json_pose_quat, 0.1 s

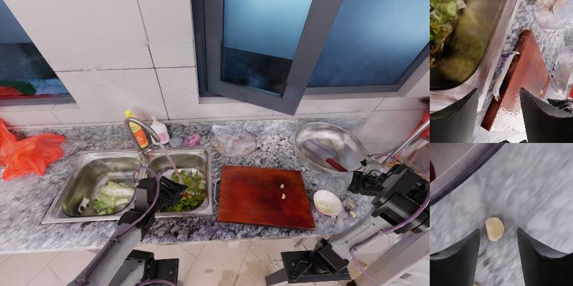R 280 -615 18, 60 -12 -79, -20 -98 -1, 43. L 267 190 109, 75 -36 -55, 34 -50 80, 49. Camera -88 65 802, 66 -3 -75, -5 -100 -1
{"right": {"position": [0.280, -0.615, 0.018], "rotation": [0.029, 0.941, -0.095, 0.323], "gripper": 0.043}, "left": {"position": [0.267, 0.190, 0.109], "rotation": [0.359, 0.807, 0.351, 0.312], "gripper": 0.049}}

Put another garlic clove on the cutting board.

{"right": {"position": [0.279, -0.614, 0.017], "rotation": [0.029, 0.942, -0.096, 0.322]}, "left": {"position": [0.266, 0.190, 0.108], "rotation": [0.359, 0.807, 0.350, 0.312], "gripper": 0.050}}
